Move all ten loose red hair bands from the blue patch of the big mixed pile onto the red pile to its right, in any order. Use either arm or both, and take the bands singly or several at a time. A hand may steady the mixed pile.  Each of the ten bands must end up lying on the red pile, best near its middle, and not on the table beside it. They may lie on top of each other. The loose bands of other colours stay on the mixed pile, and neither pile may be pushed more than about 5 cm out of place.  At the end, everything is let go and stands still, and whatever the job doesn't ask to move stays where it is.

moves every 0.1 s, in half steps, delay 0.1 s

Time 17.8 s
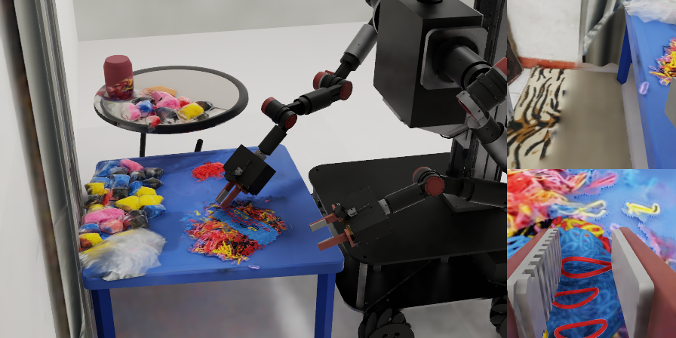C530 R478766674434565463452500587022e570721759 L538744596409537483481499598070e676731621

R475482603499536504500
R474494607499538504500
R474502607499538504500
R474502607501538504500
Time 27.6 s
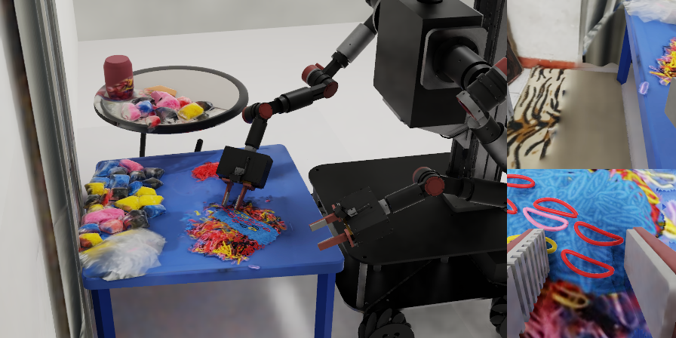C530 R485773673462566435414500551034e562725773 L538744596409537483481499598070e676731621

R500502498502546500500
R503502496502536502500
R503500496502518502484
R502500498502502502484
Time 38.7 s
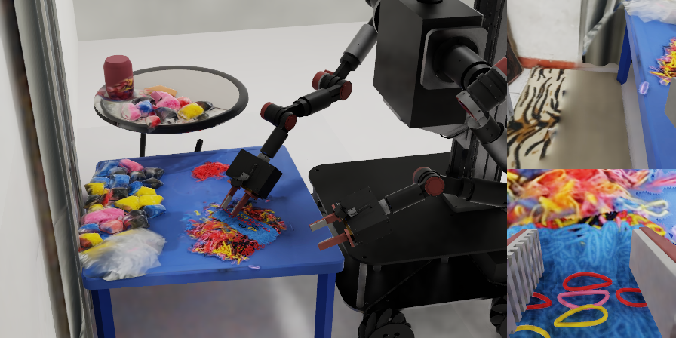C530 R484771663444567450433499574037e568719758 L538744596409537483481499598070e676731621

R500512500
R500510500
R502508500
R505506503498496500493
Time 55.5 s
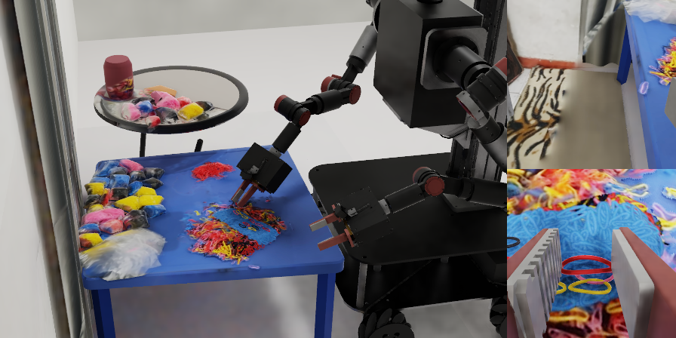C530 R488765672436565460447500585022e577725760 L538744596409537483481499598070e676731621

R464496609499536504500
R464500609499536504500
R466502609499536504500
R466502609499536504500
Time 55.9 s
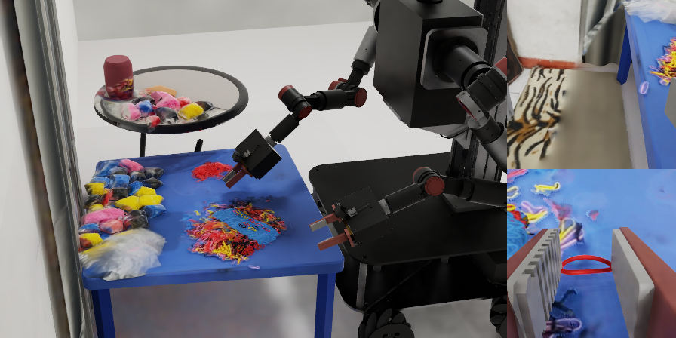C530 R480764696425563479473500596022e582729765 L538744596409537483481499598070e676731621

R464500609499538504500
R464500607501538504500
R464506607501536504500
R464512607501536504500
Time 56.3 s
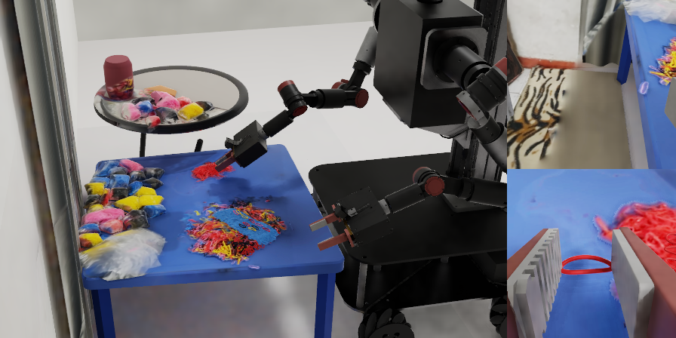C530 R472765720420561501501500600022e582731768 L538744596409537483481499598070e676731621

R471522596501534504500
R473528582501532504500
R485522546502518502500
R495512515
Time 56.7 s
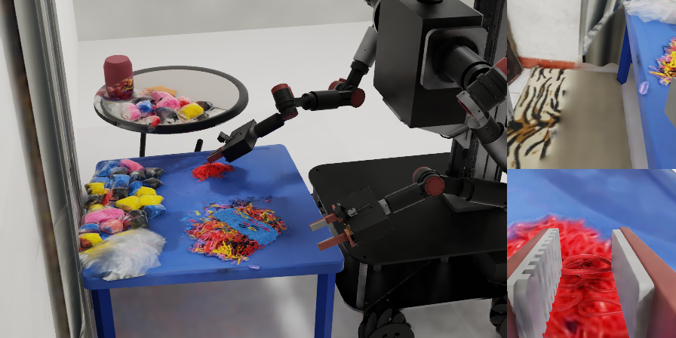C530 R467770738421558519524500597022e580731769 L538744596409537483481499598070e676731621

R497506504500502500514
R498502500500502500508
hold
hold
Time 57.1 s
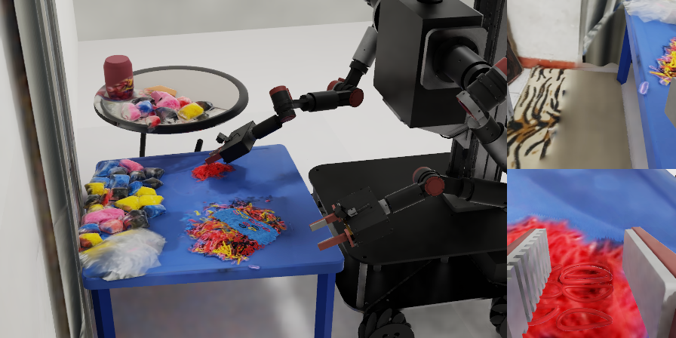C530 R467771738421558520524499597031e579731770 L538744596409537483481499598070e676731621

hold
hold
R503490495500496500500
R506478491500494500500
R521468457498480498511
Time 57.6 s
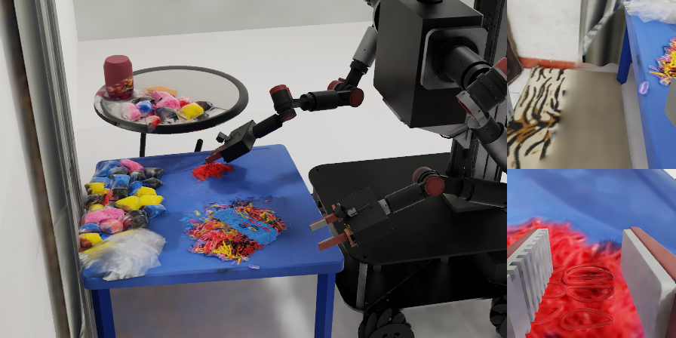C530 R467768738421558519522499597031e581731770 L538744596409537483481499598070e676731621

R535462425498466498511
R545476407498460498505
R549490398499458496500
R552496394499458496500
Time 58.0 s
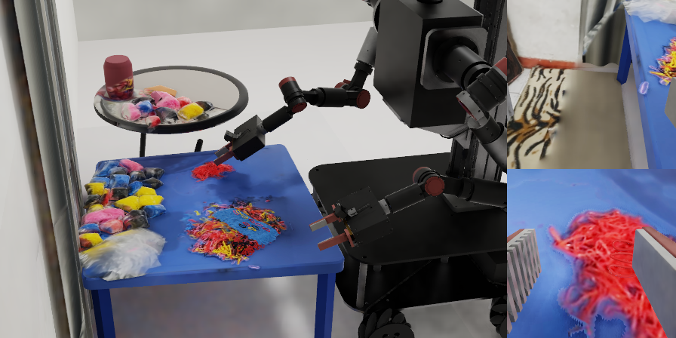C530 R476763718421561495493499600042e585733770 L538744596409537483481499598070e676731621

R552500394498460498500
R549502396500460498500
R550500394501458496500
R552500394501458496500
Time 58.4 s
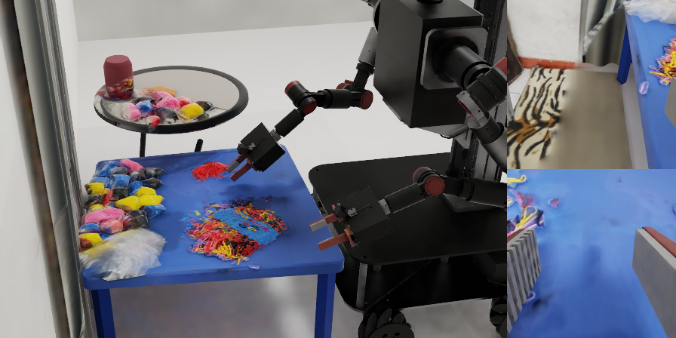C530 R487763695428563470461499592042e586732769 L538744596409537483481499598070e676731621

R551498396501458496500
R551498396501458496500
R550498394500460498500
R550498394500458498500
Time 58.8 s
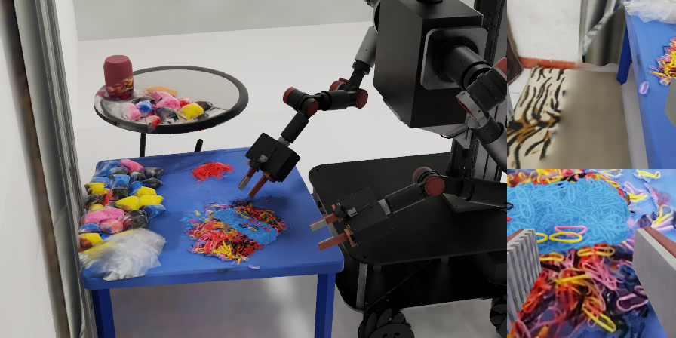C530 R499763671443565450434500575042e581729766 L538744596409537483481499598070e676731621

R552498394502458498500
R548506402502460498500
R543510409500460498500
R526520444500474498500
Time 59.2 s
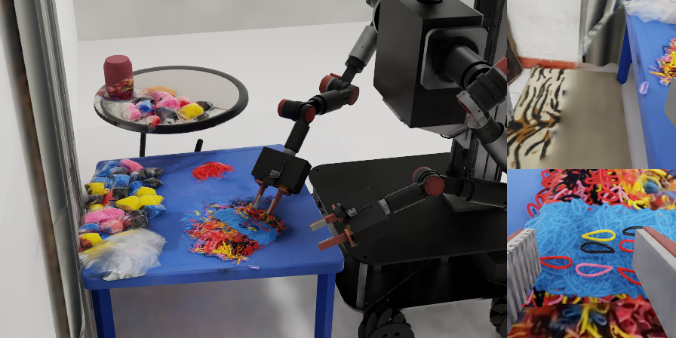C530 R510765649462566435413500550042e574724760 L538744596409537483481499598070e676731621

R509528475500488498500
R506522489
R500512498
R500506500
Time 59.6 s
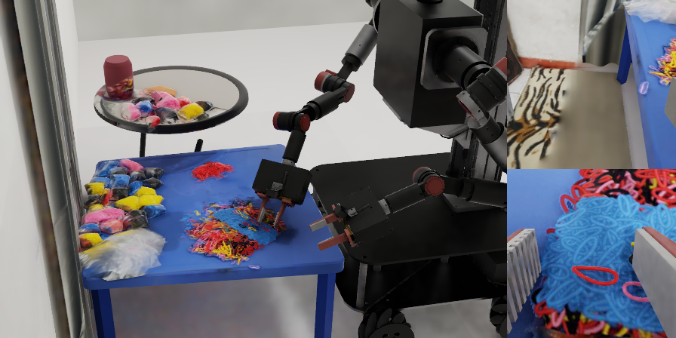C530 R511770646467567434411500545042e571721758 L538744596409537483481499598070e676731621

hold
hold
hold
R498508502500500502491
R493514503500500502491
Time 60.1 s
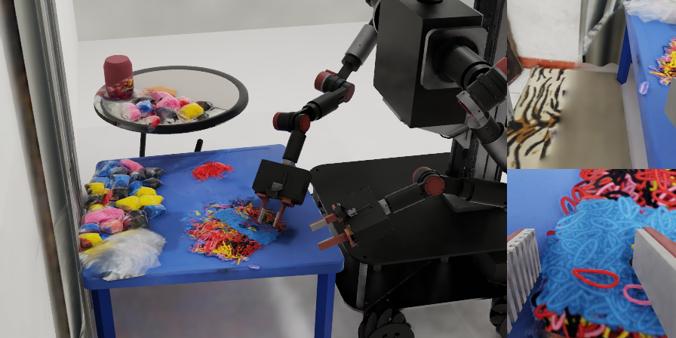C530 R511770646466566433411500545037e571721758 L538744596409537483481499598070e676731621

R495514503500500500495
R500516502
R502512500
R502508502
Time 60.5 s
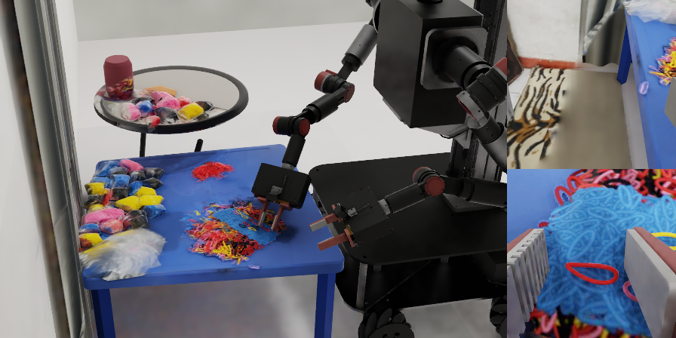C530 R511773646466566433411500545034e571721758 L538744596409537483481499598070e676731621

R500504502500516500500
R498502502500534500500
R502502500502530502500
R502500500502524502500
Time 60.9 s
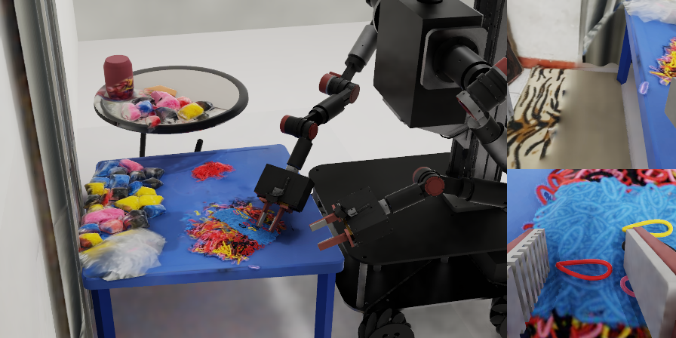C530 R510774647454566440420499560034e575721756 L538744596409537483481499598070e676731621

R500500500500512500484
R502502500500500500484
R500502500500500500493
hold
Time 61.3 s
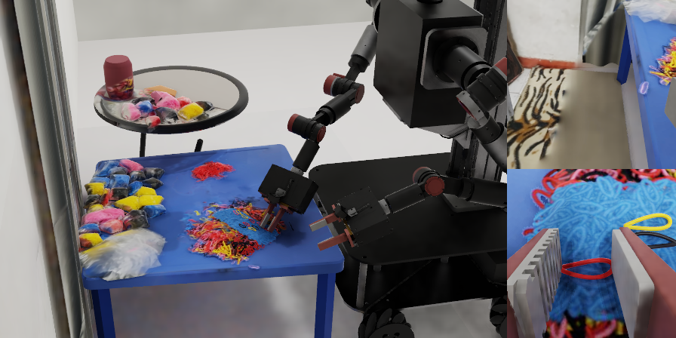C530 R510773646451566443424500565022e578720754 L538744596409537483481499598070e676731621

hold
hold
R502500500500500500506
R500488502
R497476504
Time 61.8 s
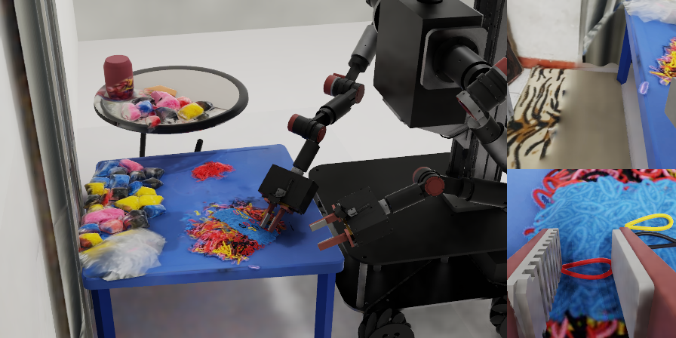C530 R510773647451566443424500565022e578721754 L538744596409537483481499598070e676731621

R483464533500514500500
R467454561498528502500
R455470583497534504500
R448484598499536504500
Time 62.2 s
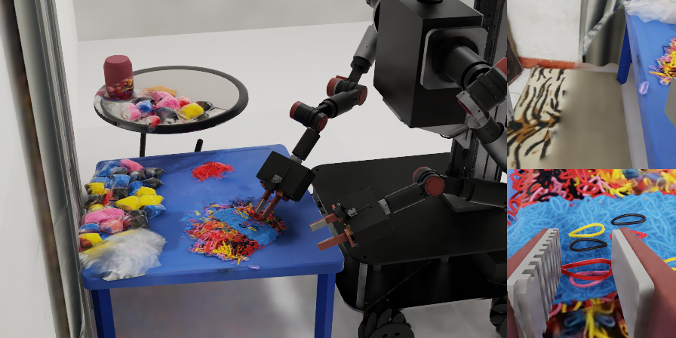C530 R504765658441565451436500577022e581724757 L538744596409537483481499598070e676731621

R446494605500536502500
R445498603498536502500e506522530
R445500603499536504500e501518527
R445500603501536504500
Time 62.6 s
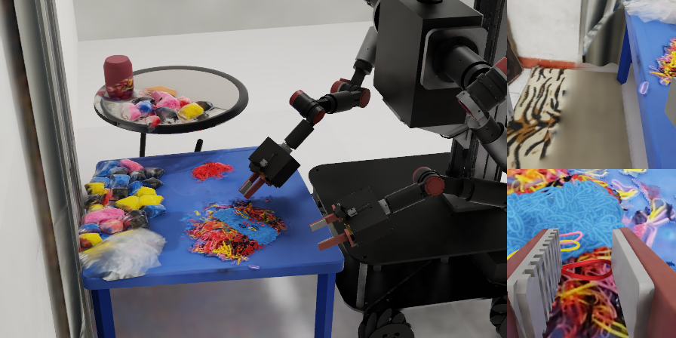C530 R492764681429563469460500592022e584728763 L538744596409537483481499598070e676731621

R447500604499536504500
R447500604499536504500
R447500604499536504500
R445500603501536504500
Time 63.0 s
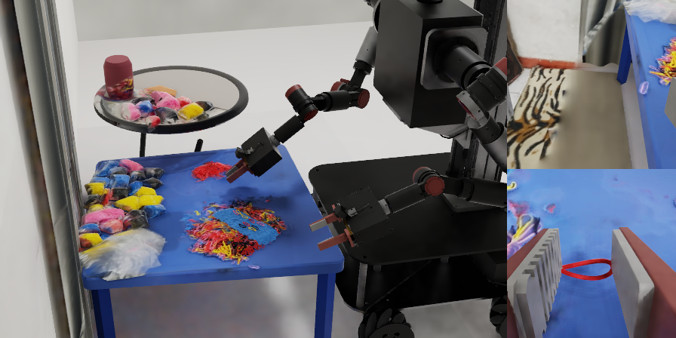C530 R480765704422561490487500599022e582730766 L538744596409537483481499598070e676731621

R445504603501536504500
R445508601501536504500
R453516591502534502500
R458522577502532502500
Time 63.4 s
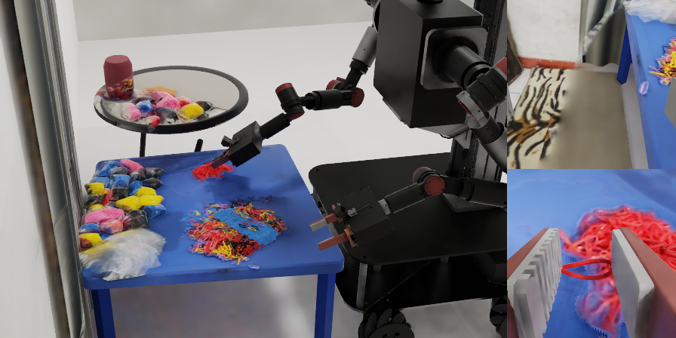C530 R469766725420559512515500599022e578730767 L538744596409537483481499598070e676731621

R475518544500518502500
R491508515500506502500
R499506504500502500514
R500502500502500500508
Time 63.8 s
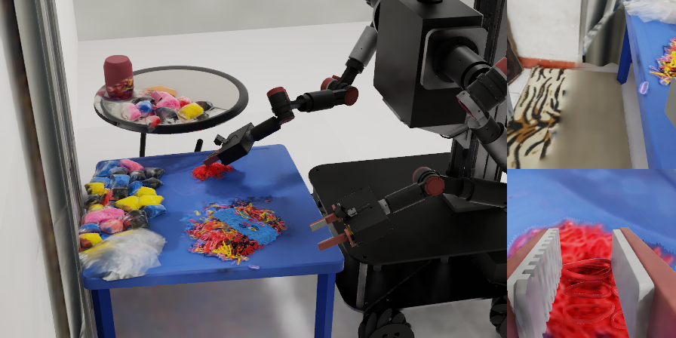C530 R466770732421559520524500597029e575728768 L538744596409537483481499598070e676731621

hold
hold
hold
hold
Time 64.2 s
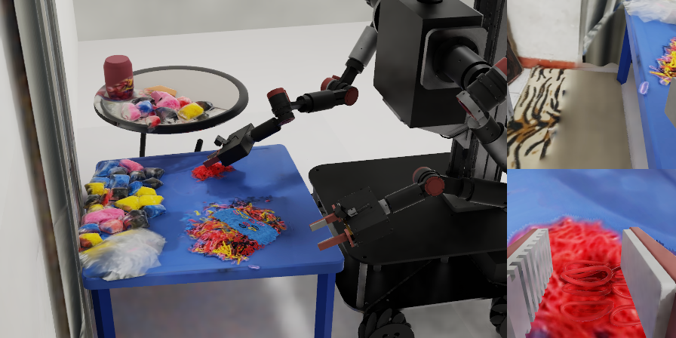C530 R466770732421558520524499597031e575729768 L538744596409537483481499598070e676731621

R501490494500498500500
R504480491498494500500
R520470453498476498511
R537464418499462496511
R545478397499458496505
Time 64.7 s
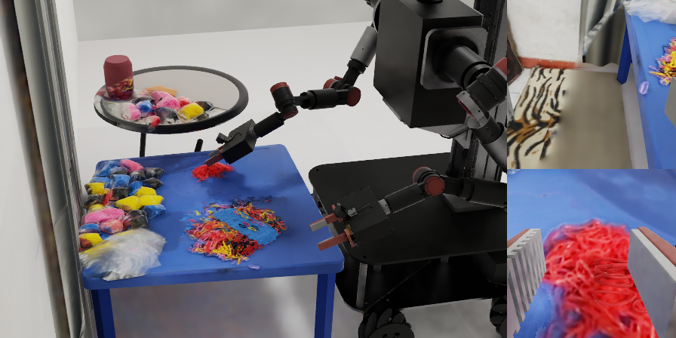C530 R470764722420560506508499600041e578729768 L538744596409537483481499598070e676731621

R549494385499456496500
R552500384499454496500
R552502384501454496500
R552500384501454496500
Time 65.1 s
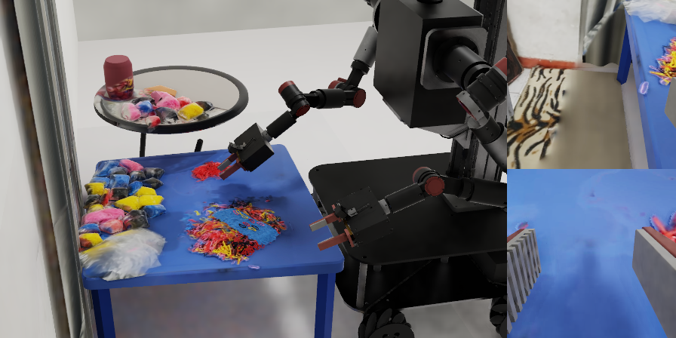C530 R481763697425562479472499596041e580730766 L538744596409537483481499598070e676731621

R552500384501454496500
R552498384501456496500
R552498382501456496500
R546506391501456496500
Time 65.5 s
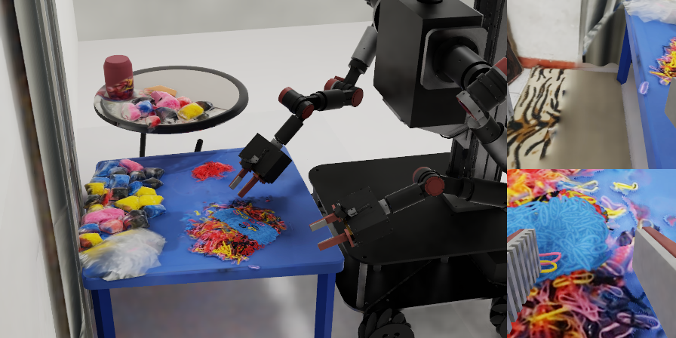C530 R492763671439565455440500580041e577727763 L538744596409537483481499598070e676731621

R544514401503456496500
R527522436500472498500
R510528471500488498500
R504524493
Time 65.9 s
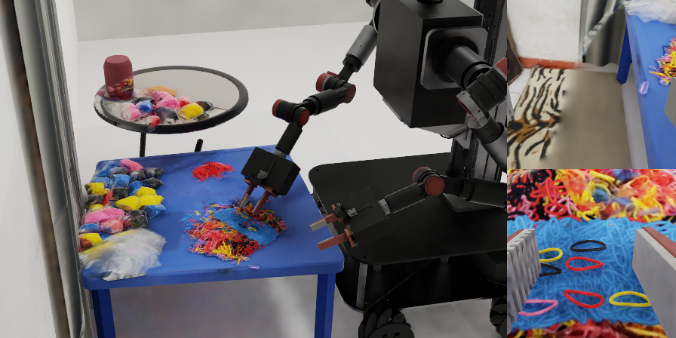C530 R499768656452567444424500565041e572723760 L538744596409537483481499598070e676731621

R500512498
R500506500
hold
hold
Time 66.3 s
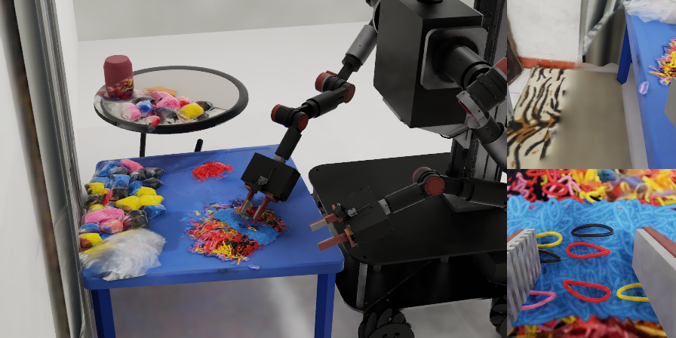C530 R499770656452567443424500565041e571722760 L538744596409537483481499598070e676731621

hold
R500508498500500500490
R503514496498500502490
R502516498500500500495
R500516500
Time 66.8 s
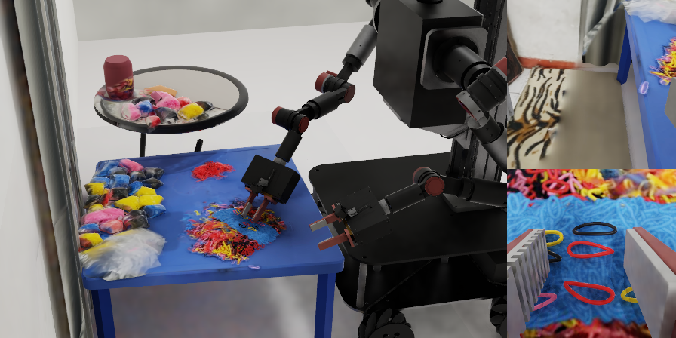C530 R499772656452567443424500565033e571722760 L538744596409537483481499598070e676731621

R500510502
R502506500
R503506505498516500500
R504502509500532500500
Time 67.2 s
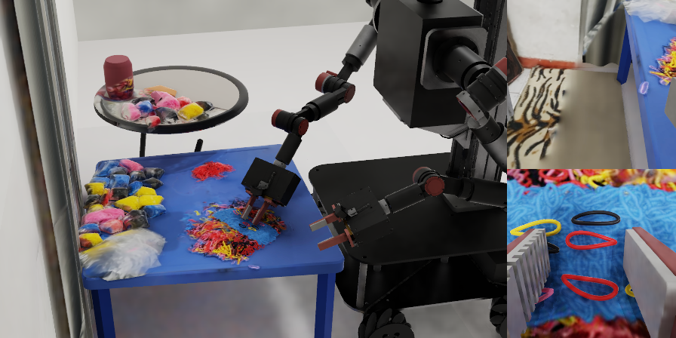C530 R499773656449566445427501569033e573722758 L538744596409537483481499598070e676731621

R507500507502528502500
R505500507500524502500
R504502503500512500485
R502502500502502500486
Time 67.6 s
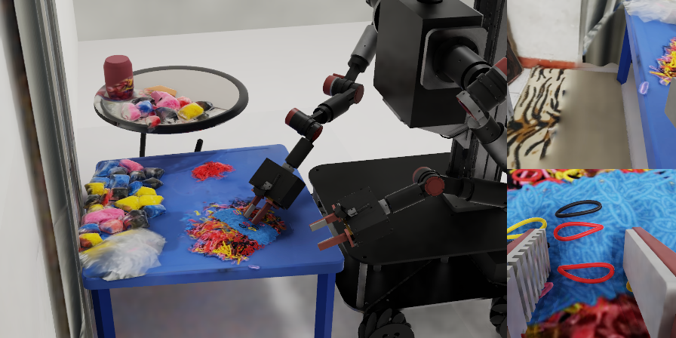C530 R500773657440566455440501580025e577721754 L538744596409537483481499598070e676731621

R500500500500500500494
hold
hold
hold
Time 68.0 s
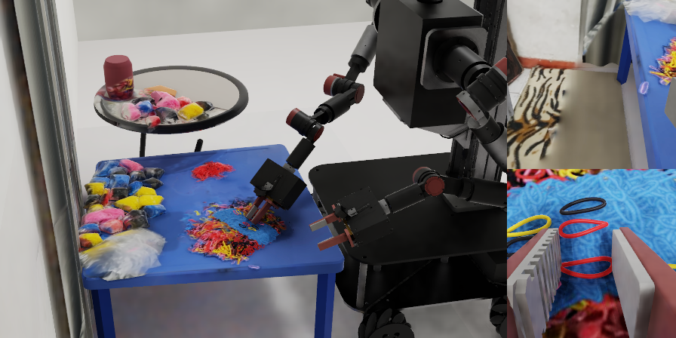C530 R500773657440566455440501580022e578721754 L538744596409537483481499598070e676731621

R500500500500500500506
R500488502
R499476504500502500500
R487466536500514502500
R475454564500524502500
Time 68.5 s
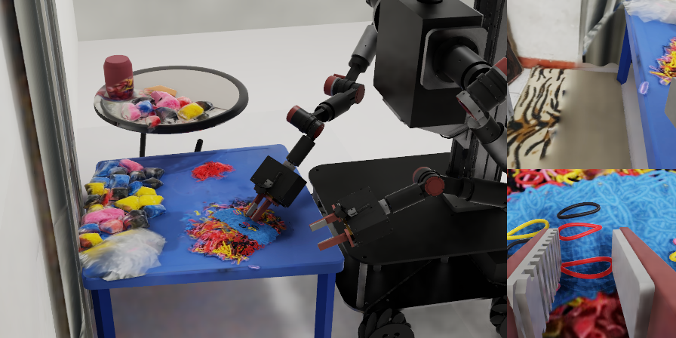C530 R499769660438566458444500583022e579722755 L538744596409537483481499598070e676731621

R465468591500530502500
R458484608497532504500
R457494612499532504500
R459502614499534504500
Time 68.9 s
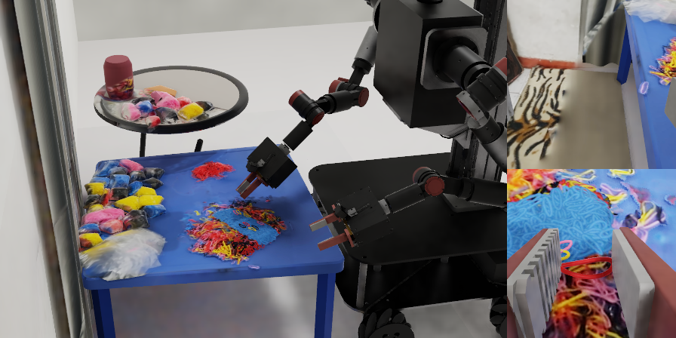C530 R490764682428564473465500594022e583727761 L538744596409537483481499598070e676731621

R457502612499534504500
R457502612501532504500
R457500612499532504500
R459502614499534504500
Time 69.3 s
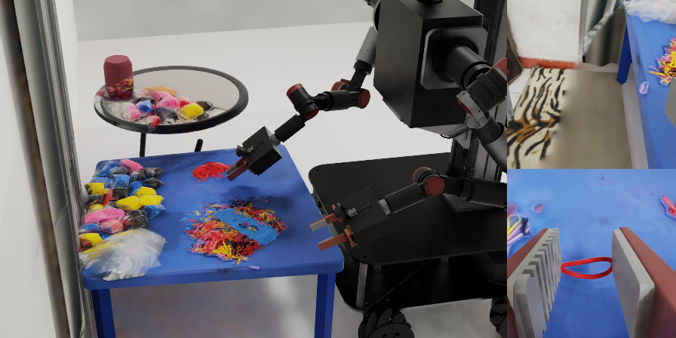C530 R481764707421561492490500600022e584731767 L538744596409537483481499598070e676731621

R459508612501534504500
R458514610502532502500
R462522598502530502500
R469528585501530504500
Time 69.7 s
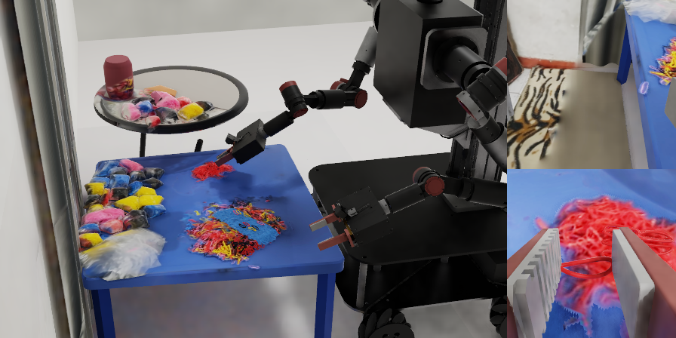C530 R472767731420559513516500599022e582732770 L538744596409537483481499598070e676731621

R482522549502518502500
R493514517
R497506504500502500514
R500502500500500500508
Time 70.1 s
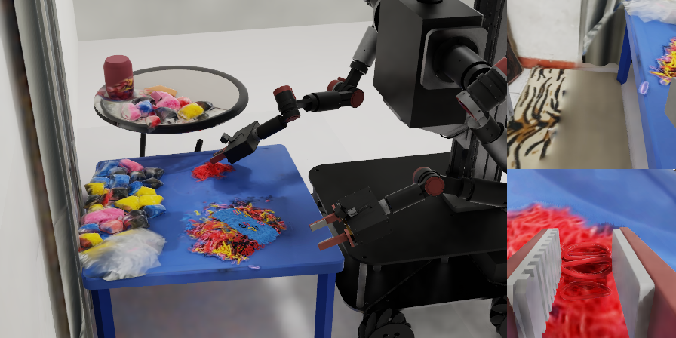C530 R470771738421559520524500597029e580732772 L538744596409537483481499598070e676731621

hold
hold
hold
hold
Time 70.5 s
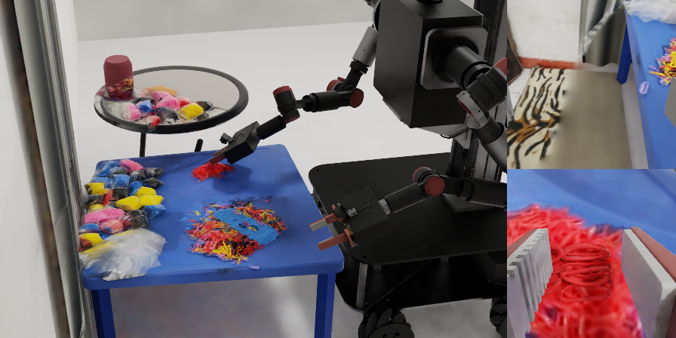C530 R470771738421559520524500597031e580732772 L538744596409537483481499598070e676731621

R502488492500496500500
R502478488500492500500
R516468448498470498511
R528462410499450496511
R537474389499444496505
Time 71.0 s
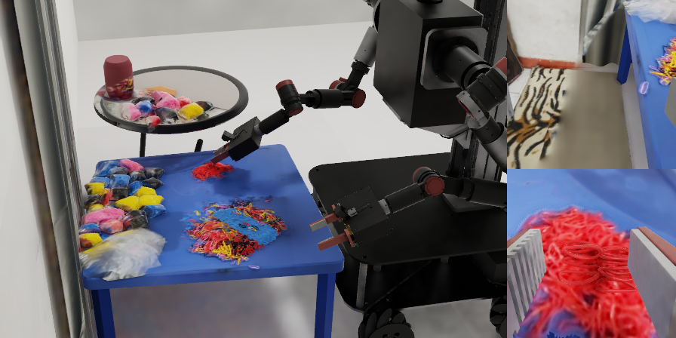C530 R473764726420560502502499600042e581733773 L538744596409537483481499598070e676731621

R541490378499442496500
R542498374499442496500
R542498374499440496500
R541498376501440496500
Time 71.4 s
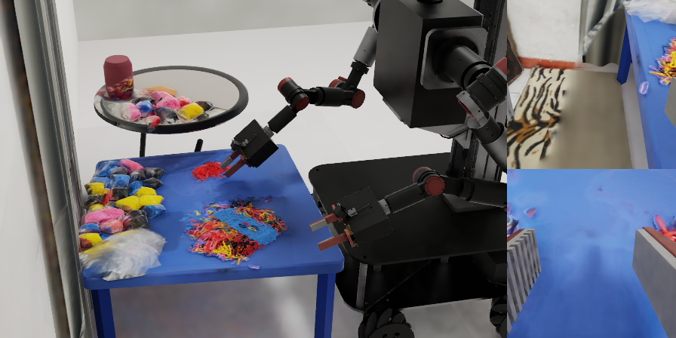C530 R482763698430563466456500590042e578733775 L538744596409537483481499598070e676731621

R539500375501442496500
R540498373501440496500
R539496375503440496500
R538504383502442498500
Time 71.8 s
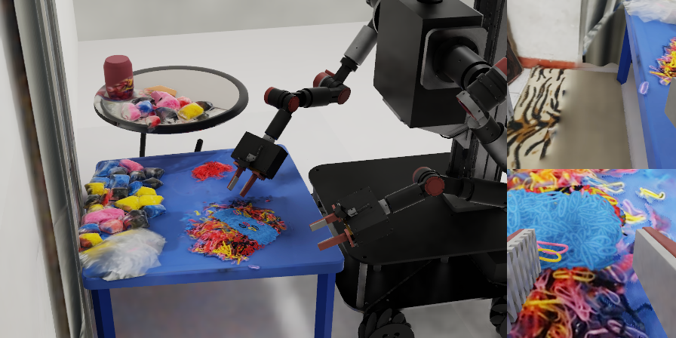C530 R491764671454566440420499560042e567728773 L538744596409537483481499598070e676731621

R536510391500444498500
R522520433501464496500
R508526469500484498500
R502522488500494500500
